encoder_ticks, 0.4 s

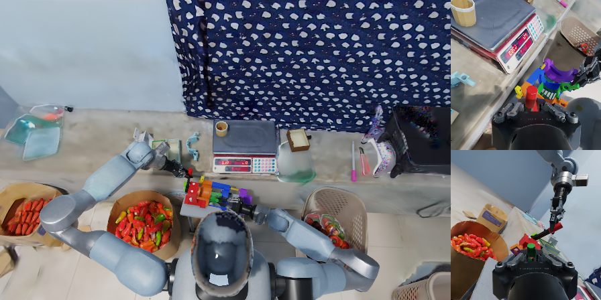R joints -41 36 -27 110 3 18 -9, 373 44 124, 33 93 -15, 78 -19 59, 16. L joints -40 -25 78 -95 -69 41 44, 476 180 168, 9 -59 -80, -84 -48 26, 23. Camera -88 -12 1334, 52 2 -85, 4 -100 0
1583,2455,1737,3304,2085,2257,1947,16,1591,1762,2932,964,1262,2520,2554,23

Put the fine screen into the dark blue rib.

1553,2461,1749,3309,2032,2258,1979,0,1490,1676,3086,1050,1175,2521,2585,22
